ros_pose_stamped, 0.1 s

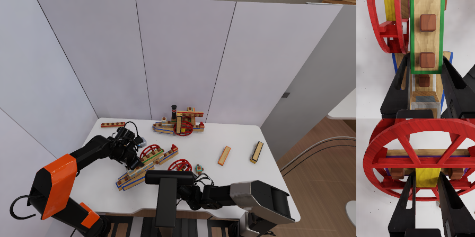R 210 -45 102, 79 26 -55, 57 -64 51, 24. L 240 151 137, 18 -45 -88, -76 -63 17, 31. Camera -100 -13 808, 70 -1 -72, 3 -100 4
right_pose: {position: {x: 0.2099, y: -0.0454, z: 0.1019}, orientation: {x: 0.778, y: 0.414, z: 0.466, w: 0.078}}
right_gripper: {position: 0.0237}
left_pose: {position: {x: 0.2402, y: 0.1508, z: 0.1374}, orientation: {x: 0.886, y: -0.392, z: 0.176, w: 0.175}}
left_gripper: {position: 0.0313}

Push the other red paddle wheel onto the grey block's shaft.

right_pose: {position: {x: 0.2101, y: -0.0186, z: 0.1046}, orientation: {x: 0.774, y: 0.398, z: 0.491, w: 0.032}}
right_gripper: {position: 0.0000}
left_pose: {position: {x: 0.2402, y: 0.1508, z: 0.1375}, orientation: {x: 0.886, y: -0.392, z: 0.177, w: 0.175}}
left_gripper: {position: 0.0003}
